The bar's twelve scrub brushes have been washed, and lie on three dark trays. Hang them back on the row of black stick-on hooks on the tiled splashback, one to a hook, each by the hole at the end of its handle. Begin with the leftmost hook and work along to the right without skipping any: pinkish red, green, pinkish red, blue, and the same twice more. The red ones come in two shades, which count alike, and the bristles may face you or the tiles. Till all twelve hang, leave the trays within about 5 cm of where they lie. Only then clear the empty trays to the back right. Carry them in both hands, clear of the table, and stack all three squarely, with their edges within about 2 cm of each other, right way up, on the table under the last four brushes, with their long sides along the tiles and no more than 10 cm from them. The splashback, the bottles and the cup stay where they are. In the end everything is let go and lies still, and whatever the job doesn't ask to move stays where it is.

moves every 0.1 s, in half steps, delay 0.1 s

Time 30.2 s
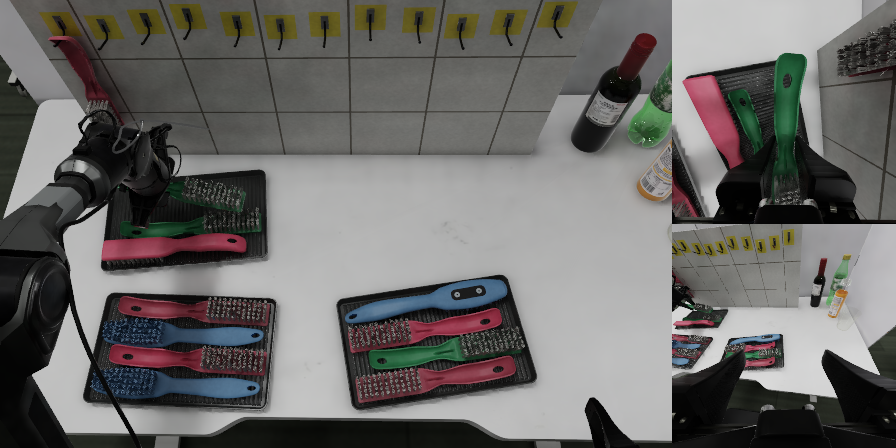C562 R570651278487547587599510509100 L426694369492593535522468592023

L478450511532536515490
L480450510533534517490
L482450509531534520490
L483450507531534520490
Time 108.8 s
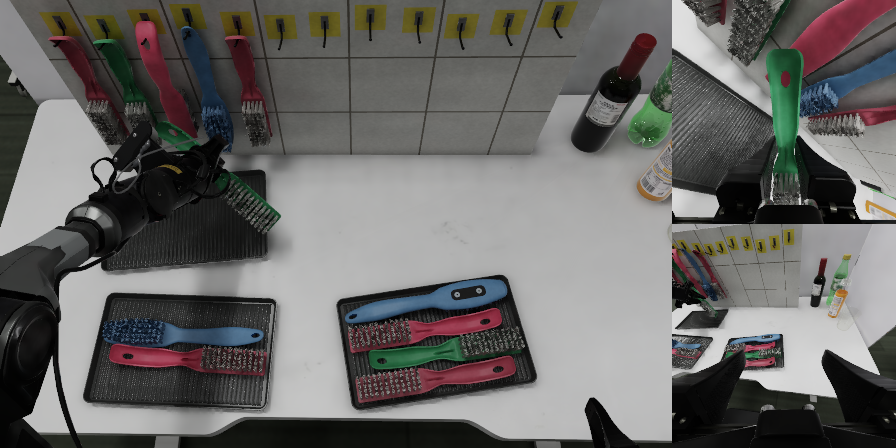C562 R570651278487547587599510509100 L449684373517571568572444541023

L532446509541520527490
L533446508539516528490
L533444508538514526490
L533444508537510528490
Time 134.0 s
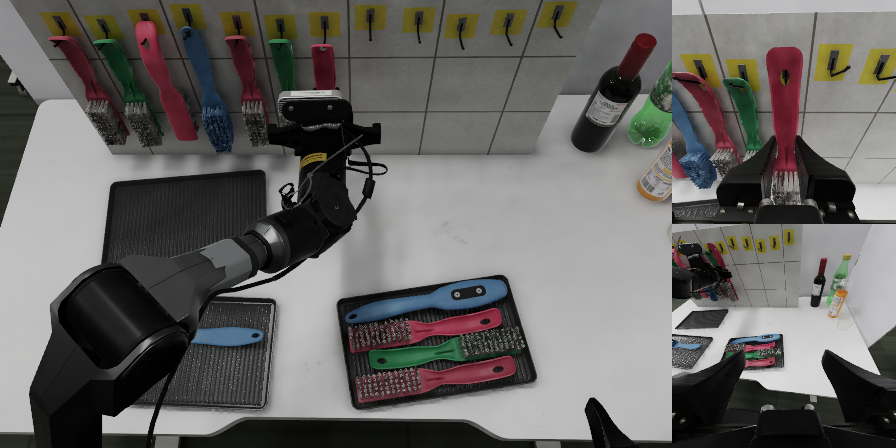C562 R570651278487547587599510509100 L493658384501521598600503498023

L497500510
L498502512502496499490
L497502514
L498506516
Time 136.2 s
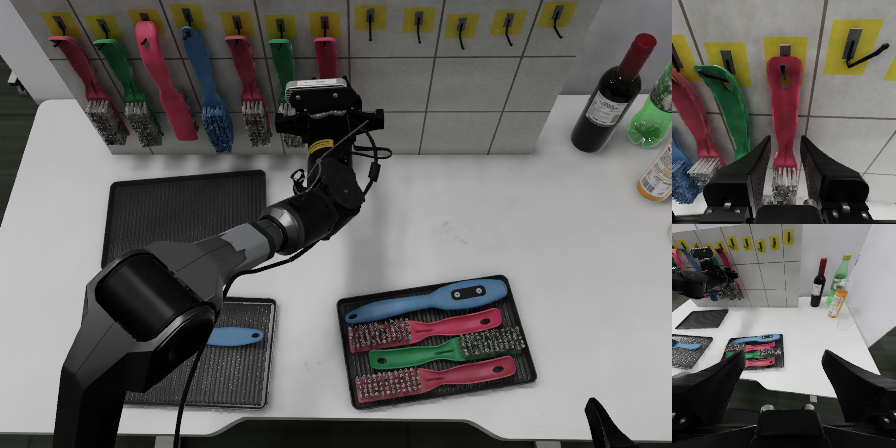C562 R570651278487547587599510509100 L493661392498519598600501501037

hold
hold
hold
L500500478
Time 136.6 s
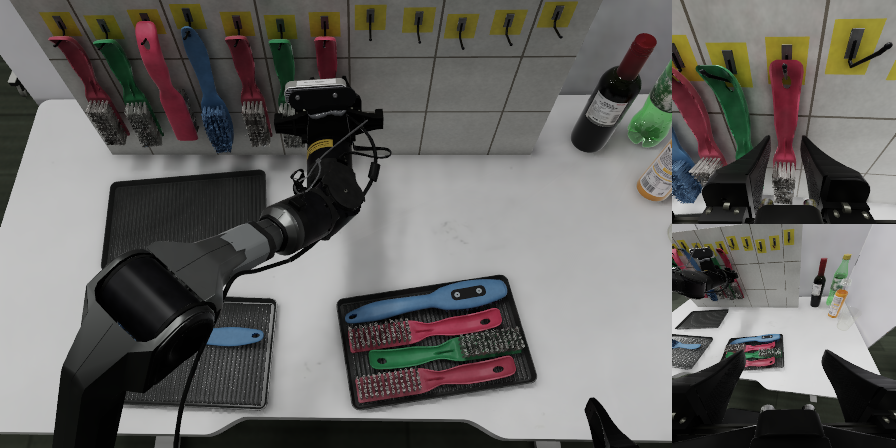C562 R570651278487547587599510509100 L493662392497519598600502502038

L500500457
L493510434498506505500
L491514422495512509500
L481524430491522516500
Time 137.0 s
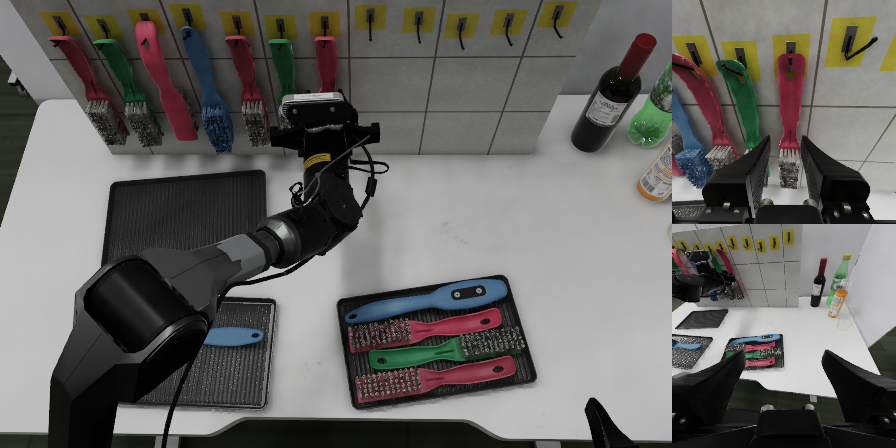C562 R570651278487547587599510509100 L491663385497521598600505502038

L473530444488530524500
L472538451482536526500
L470544456479538528500
L469544454476538527500
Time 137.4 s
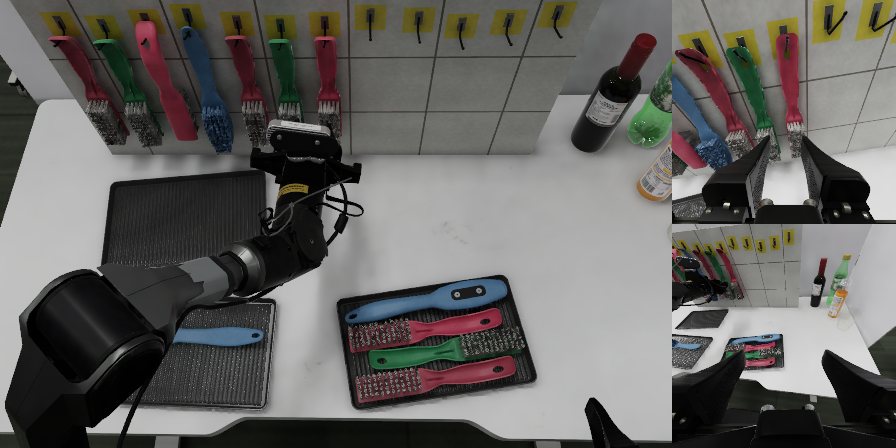C562 R570651278487547587599510509100 L486667375509528596597518486038

L471540449476538527500
L469538443474538527500
L468538440475536529500
L464538437473536530500
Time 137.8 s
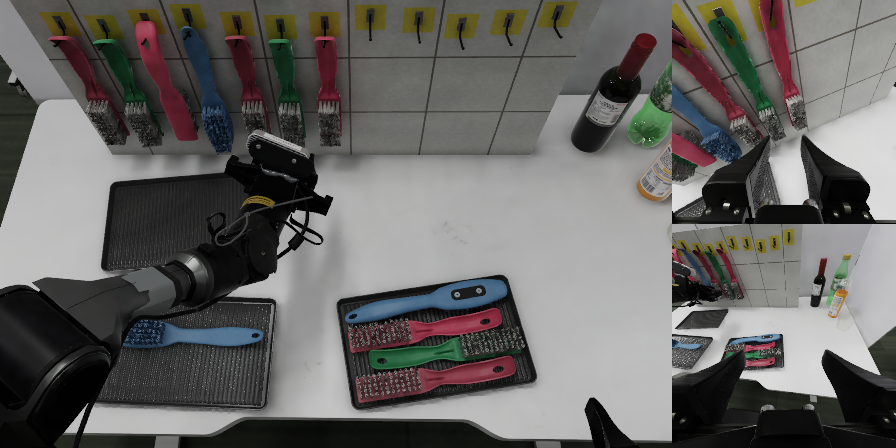C562 R570651278487547587599510509100 L480673368522542588589528465038

L462540436471534531500
L456544433467534530500
L455548430467532530500
L455548425464532529500
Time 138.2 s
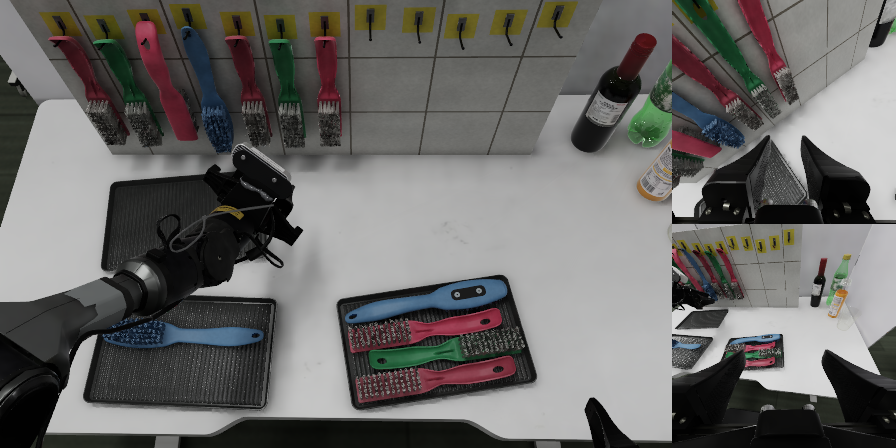C562 R570651278487547587599510509100 L473677359529558576576535445038

L456548423463532527500
L456544423463534525500
L458542420465536525500
L458540422464536523500
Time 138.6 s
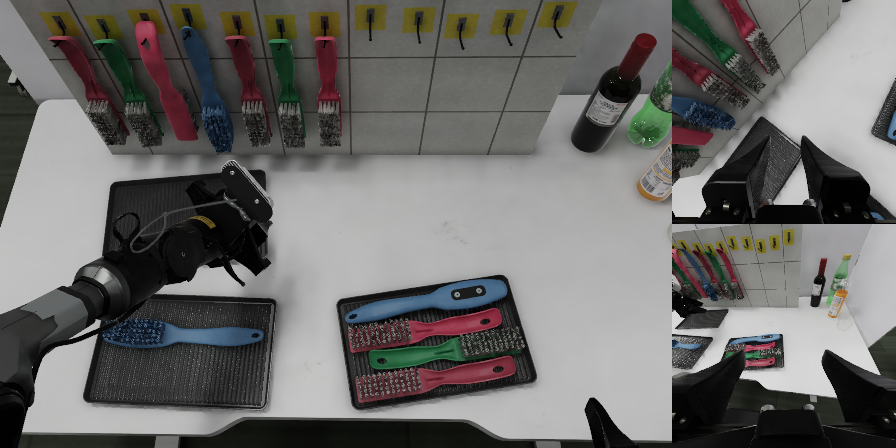C562 R570651278487547587599510509100 L465683349530574560559534427038

L458538422466534522500
L453536424467534526500
L449534426469536530500
L447536426469534531500
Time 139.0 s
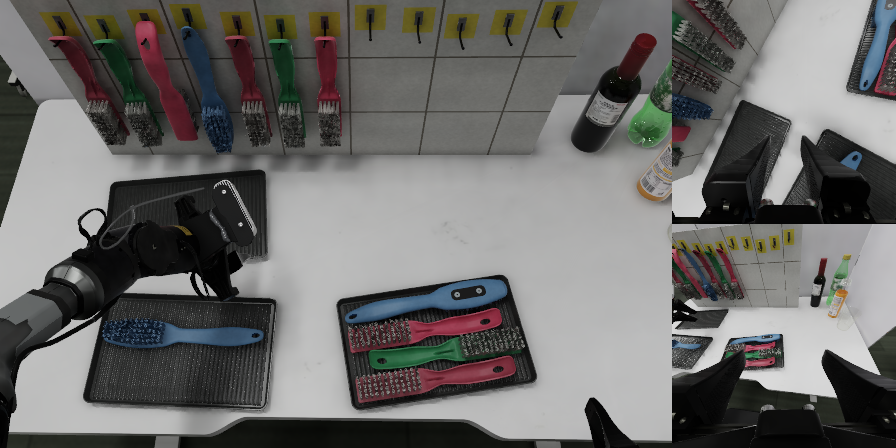C562 R570651278487547587599510509100 L458688339529586541540528413038

L446534429469534531500
L446530429469532531500
L446528429469532531500
L447526431469532531500
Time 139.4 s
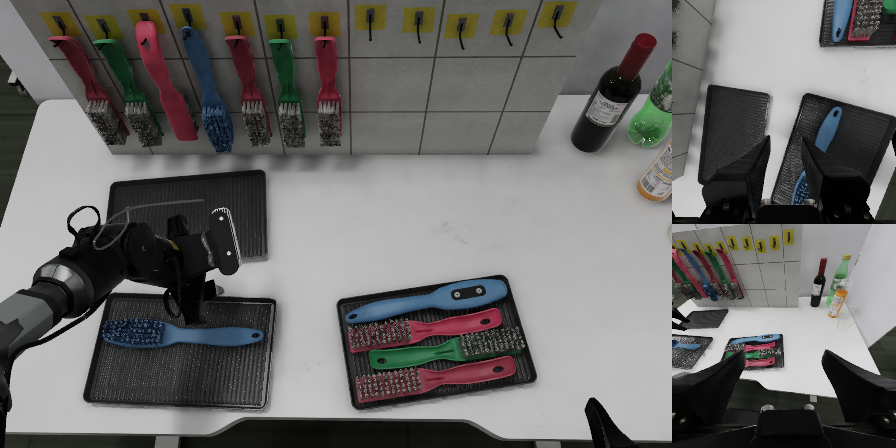C562 R570651278487547587599510509100 L450692329519595523520519404038

L446524433469530531500
L460518449477520522500
L465520454479518519500
L467522455479516519500
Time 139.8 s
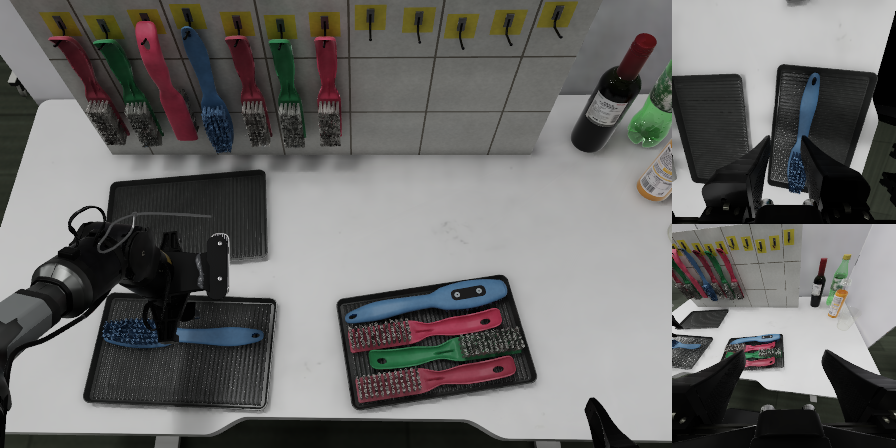C562 R570651278487547587599510509100 L443695322508599511503510401038

L466526453478516520500
L471526453479514517500
L480528461483508511500
L487530468485504506500
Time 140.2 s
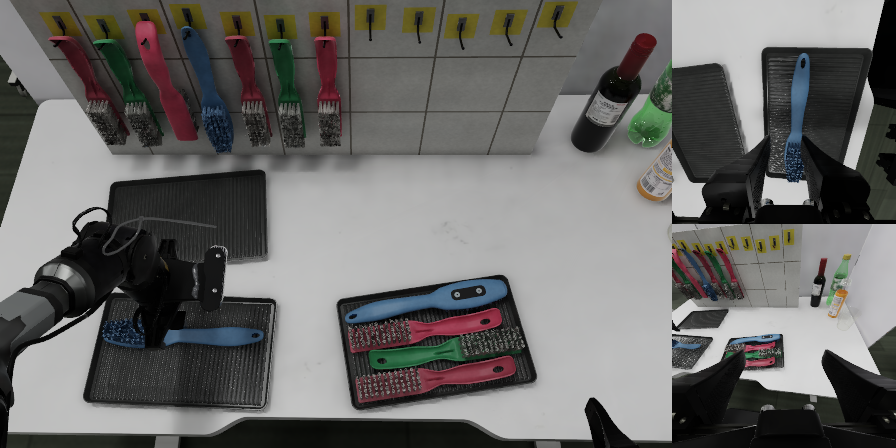C562 R570651278487547587599510509100 L439696319501600505496505400038

L492530473487502505500
L494530479491502504500
L495530481493502503500
L495530483493502503500
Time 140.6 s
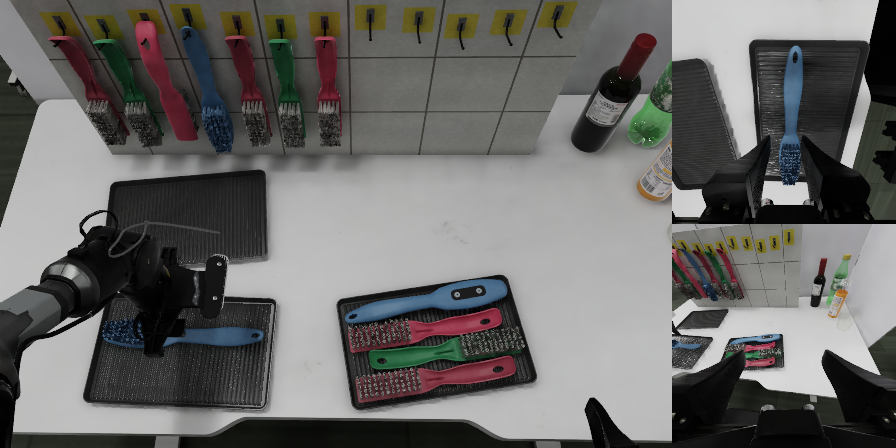C562 R570651278487547587599510509100 L438699317499600502495502400038

L495524483493500503500
L495518483493500503500
L495514483493500503500
L495512483493502503500
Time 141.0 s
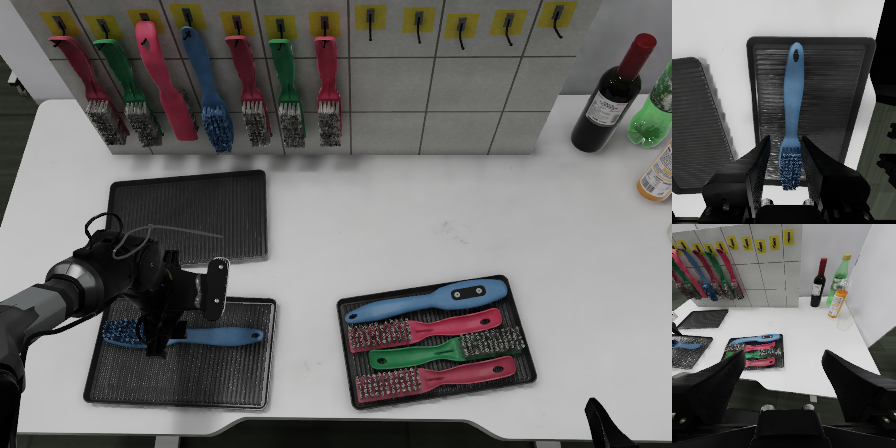C562 R570651278487547587599510509100 L438701317499600502495502400038

L495512483493502503500
L495512483493502503500
L496510484494500502500
L498506490
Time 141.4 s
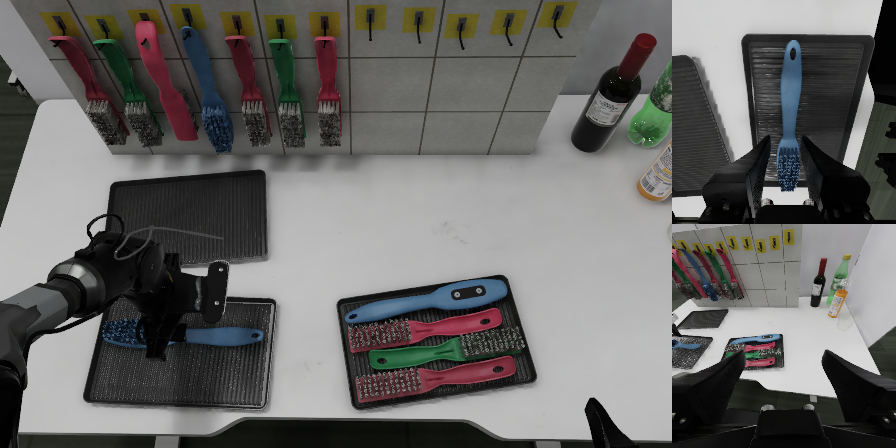C562 R570651278487547587599510509100 L438702316499600500494500400038

L500502494
hold
hold
L502512499
L504524500500502500500
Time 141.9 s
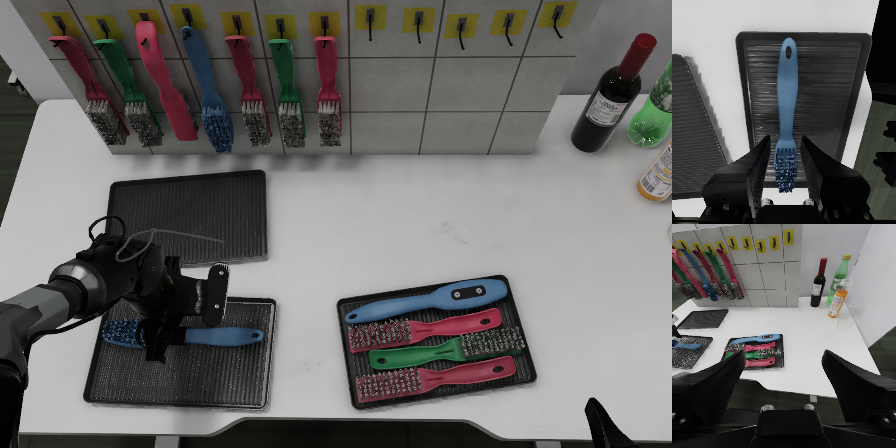C562 R570651278487547587599510509100 L437703315498600499494499400038

L503530501
L501530504
L501520504
L501518504
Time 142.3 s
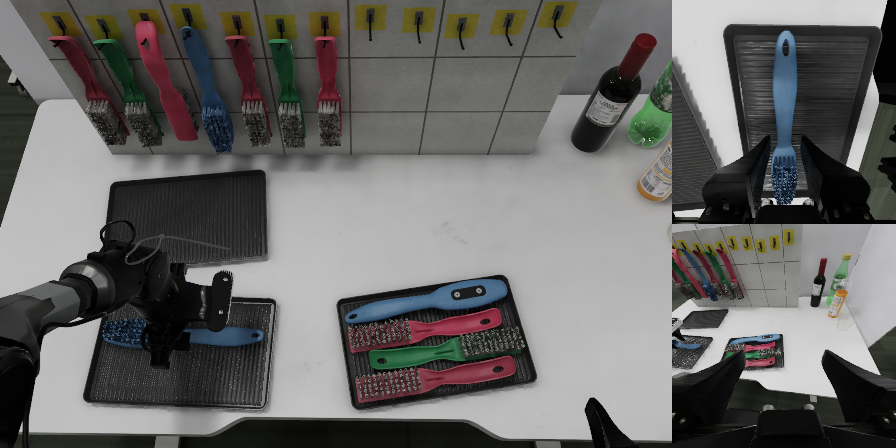C562 R570651278487547587599510509100 L438708314498600498493498400038

L501516504
L501514504
L501514504
L501516504
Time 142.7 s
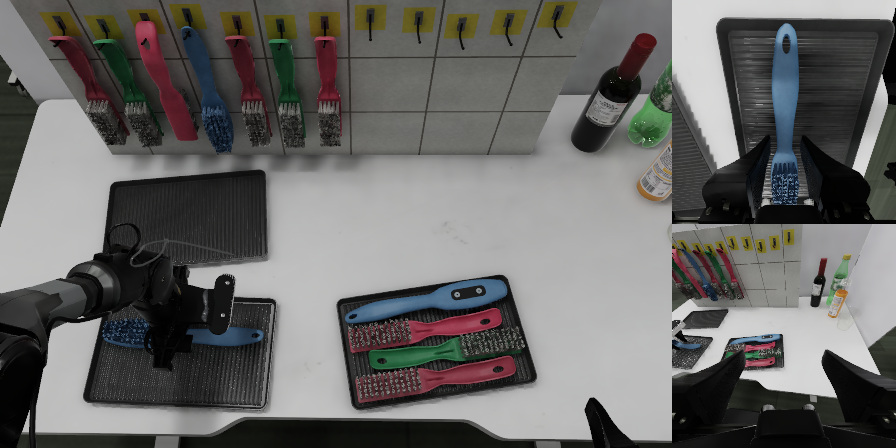C562 R570651278487547587599510509100 L438710314498600498493498400038

L501512502
L501510502
L499512503
L500508504
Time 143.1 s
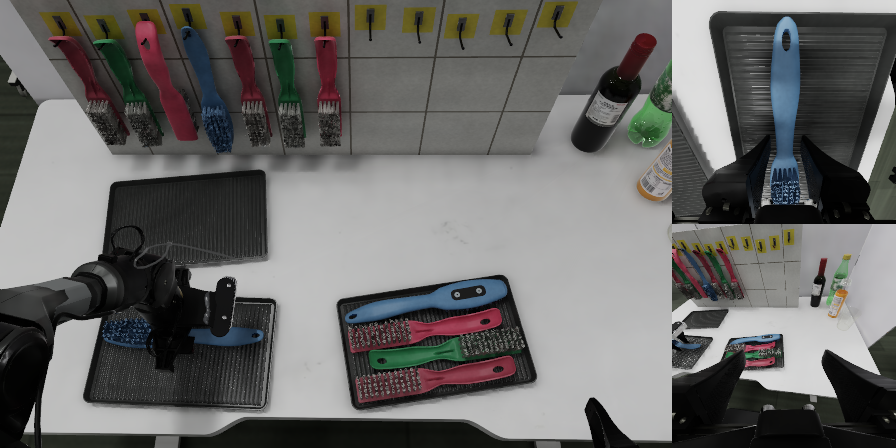C562 R570651278487547587599510509100 L438712314498600498493498400038

L500504504
L500504504
L500504504
L500504504
L499504503
L501504502
L501504502
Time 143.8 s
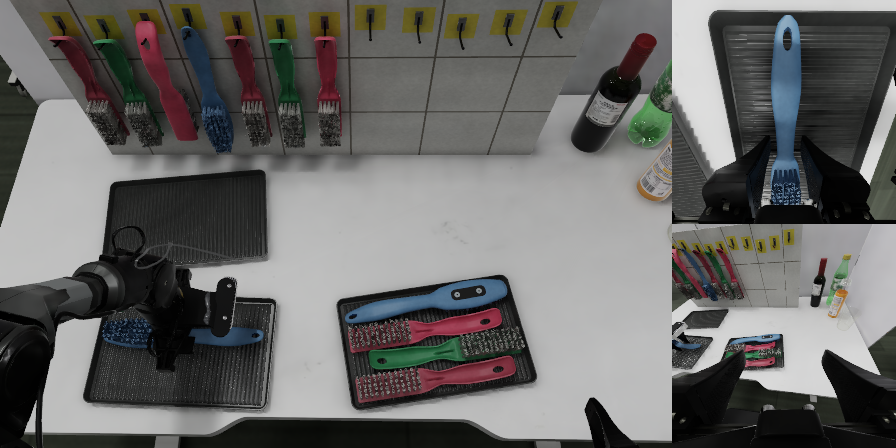C562 R570651278487547587599510509100 L438713314498600499493499400038

L500504500
hold
L500504500500500500463
L500504500500500500463
L498502494496498500477
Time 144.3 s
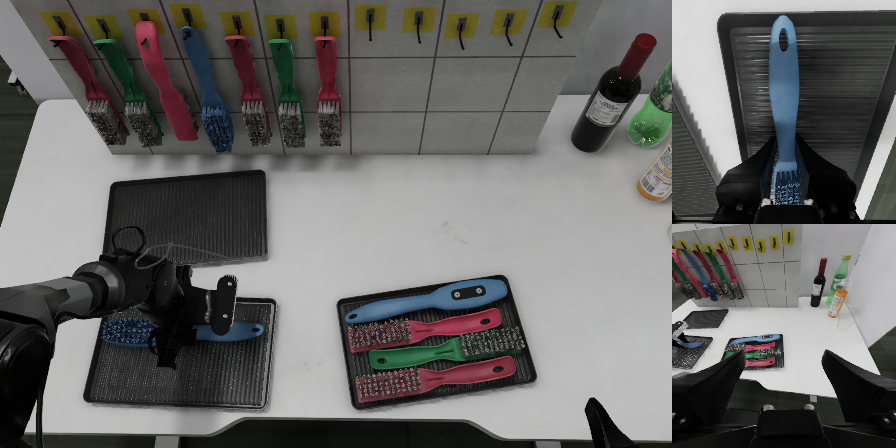C562 R570651278487547587599510509100 L438713316499600501493501400023

L496502491496498500479
L498502490496500500479
L499504492496500500479
L499504492
L498502490
L504460500501494497490
L511418513508490493490
L524390527518484484490
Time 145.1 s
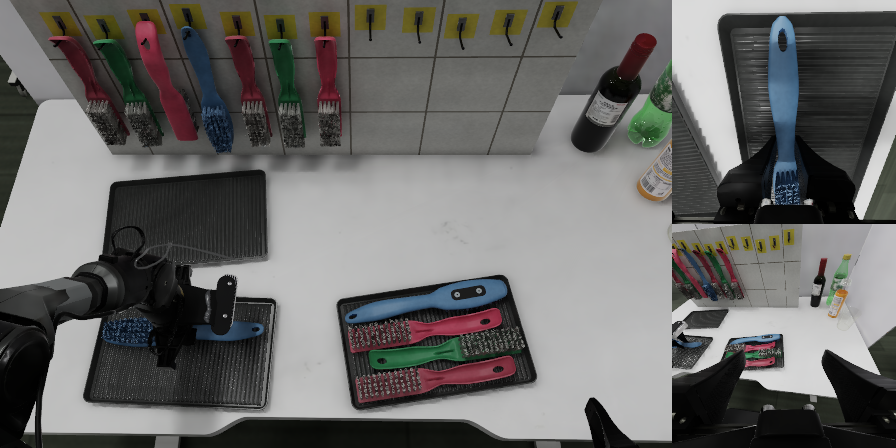C562 R570651278487547587599510509100 L438711316499600502493501400022

L535376544528478478490
L544386547530476473490
L548396546529476469490
L554410543527476466490
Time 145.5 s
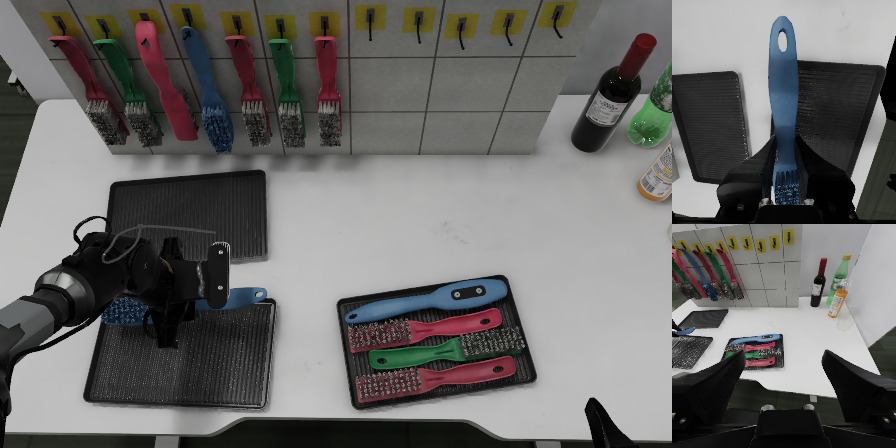C562 R570651278487547587599510509100 L443695322508598516504515401022

L559420541527476464490
L564432543524476463490
L569436554526476462490
L569444561528474461490
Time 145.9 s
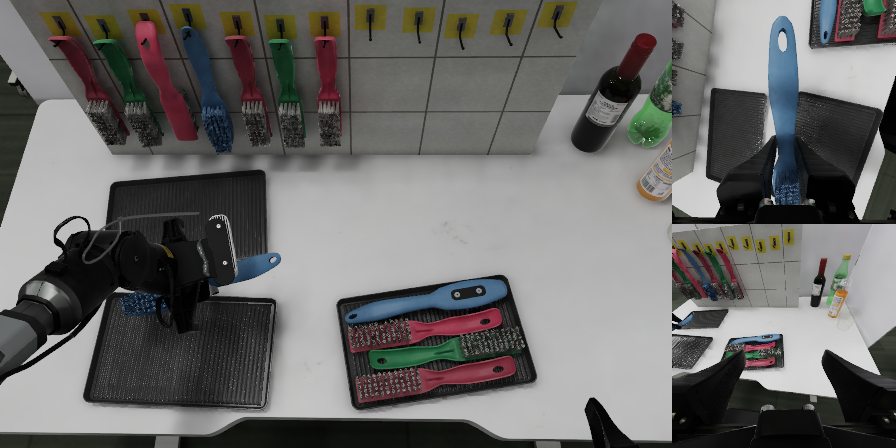C562 R570651278487547587599510509100 L452687327522594527520523405022

L569448565528470461490
L562456570528468463490
L558464570527466466490
L554466571529466469490
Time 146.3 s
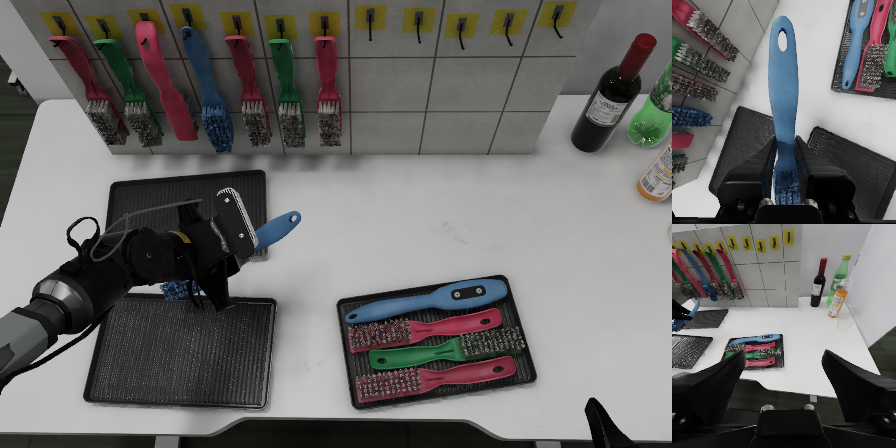C562 R570651278487547587599510509100 L462682337533584544539530413022

L552464572530466473490
L554458571532468472490
L557450572536470471490
L560442569536474471490
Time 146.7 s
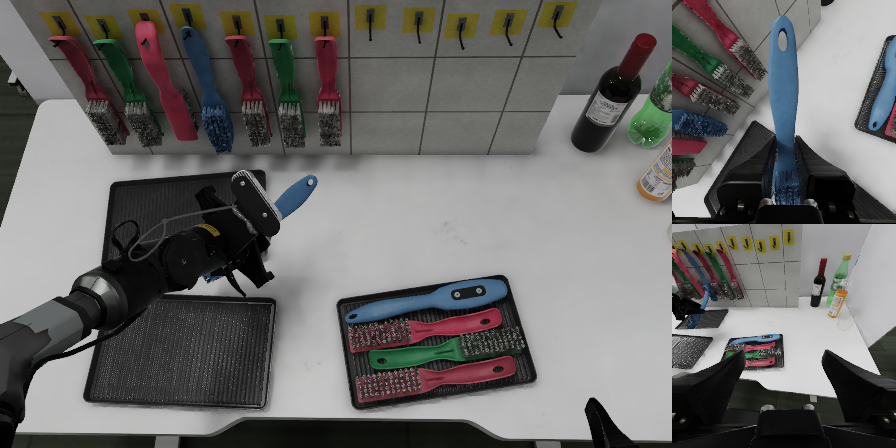C562 R570651278487547587599510509100 L471681346534572561556536426022

L561436566535474469490
L564436563532472468490
L563438561527470466490
L558442559525466464490
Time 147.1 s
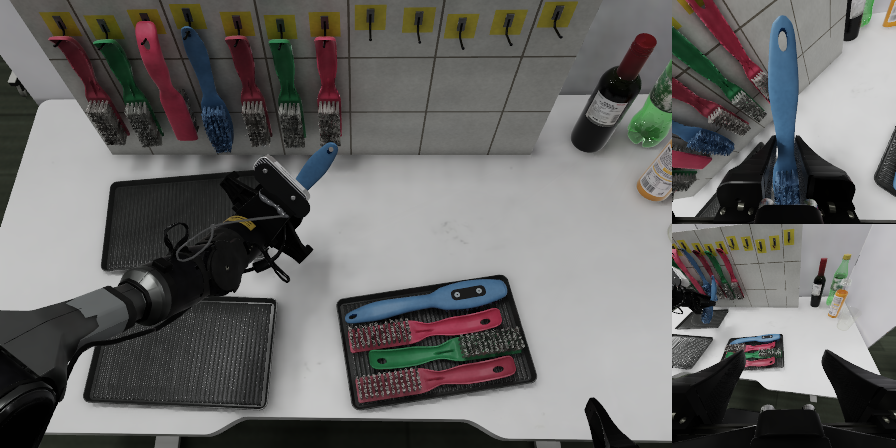C562 R570651278487547587599510509100 L481677356533556575570539440022

L553444557521464466490
L549446554519462467490
L546446551517460467490
L544442547517460467490
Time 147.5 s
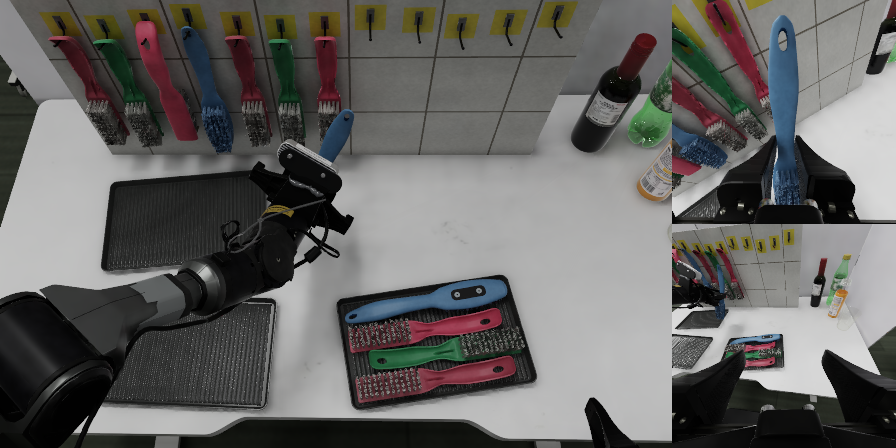C562 R570651278487547587599510509100 L491673364526544586586530459022

L543438543515460468490
L543432539515462468490
L544430534513462469490
L544432534513464467490
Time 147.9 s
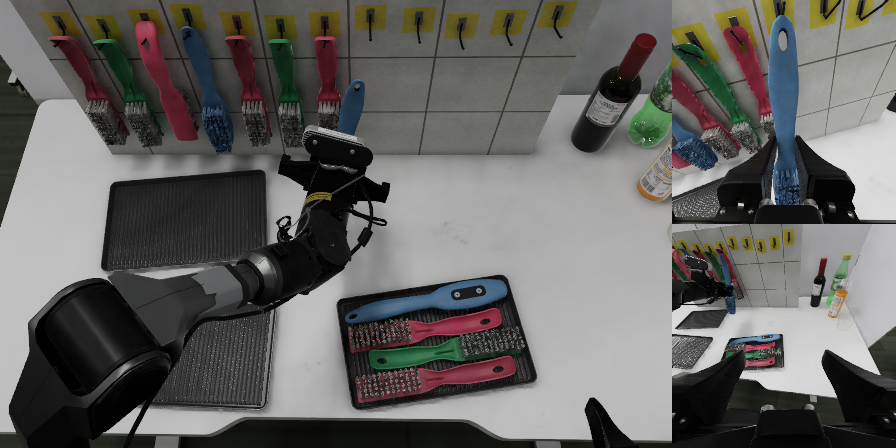C562 R570651278487547587599510509100 L499668371512535593596519480022

L542434535510466466490
L526450533508478476490
L511464528506488487490
L503474523504496494490
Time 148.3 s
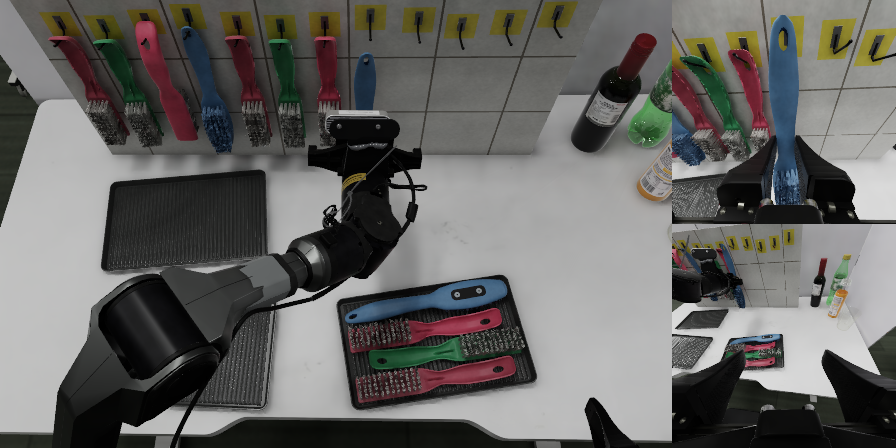C562 R570651278487547587599510509100 L505663376501531595600506497022

L499474520504498494490
L500472517504500494490
L499472520504500494490
L498470518504500494490
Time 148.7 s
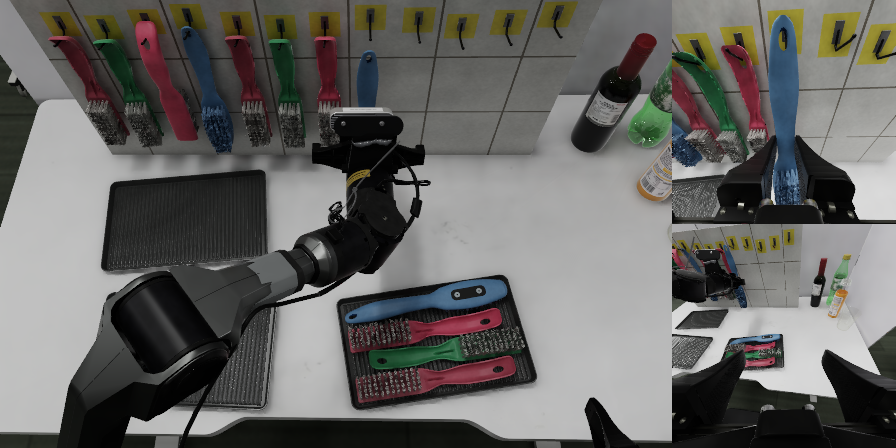C562 R570651278487547587599510509100 L506664378500531595600506498022

L502472516504500494490
L503472514504502494490
L505472513504502494490
L503470512504502494490
